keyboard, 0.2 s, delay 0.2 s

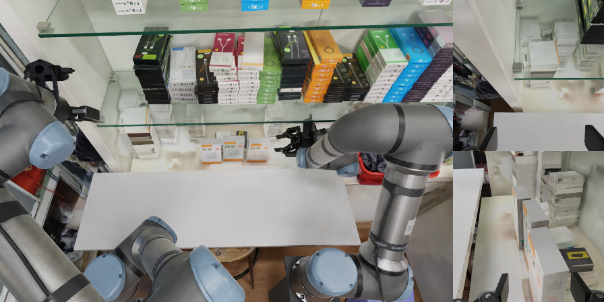R 206 948 650, -88 44 18, 19 -1 98, 65. L -410 568 472, -4 87 48, 100 2 4, 88. Camera 1127, -1 84 54, 100 1 0

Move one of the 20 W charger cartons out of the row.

R> w1
